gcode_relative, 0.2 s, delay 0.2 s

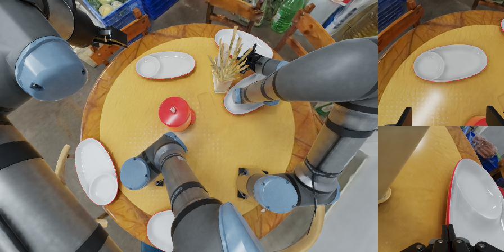R 660 -140 42, 64 49 -60, 76 -30 57, 4. L 380 317 413, 48 -1 -88, 1 -100 2, 87. Camera 74 25 767, 22 9 -97, 13 -99 -6

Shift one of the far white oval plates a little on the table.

T1 G91 G1 X-2.5 Y6.5 Z-0.2 A-0.2 B0.0 C4.6 S0.4
